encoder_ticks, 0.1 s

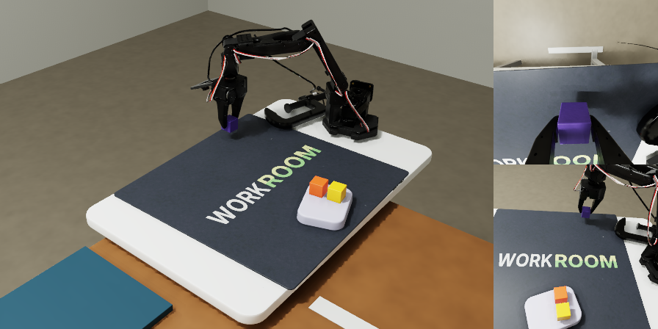R joints 58 31 -26 85 46, 137 -211 46, -1 0 -100, -97 25 1, 24. Camera 1054 290 606, -75 -38 -54, -45 89 0
2705,2402,1750,3016,2570,24

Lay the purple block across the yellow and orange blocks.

2622,2292,1869,3000,2513,0
